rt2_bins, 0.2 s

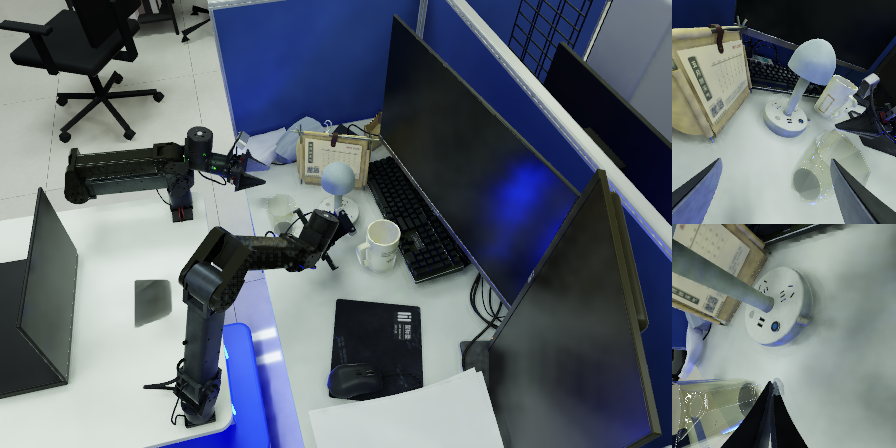R 342 48 72, 30 72 -62, 36 -69 -63, 0. L 233 243 120, 92 -33 -22, -23 -90 37, 89. Camera 178 -733 1075, 16 62 -77, 97 -25 0

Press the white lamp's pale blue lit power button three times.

0 137 148 127 133 127 136 255 128 128 128 128 128 128 0
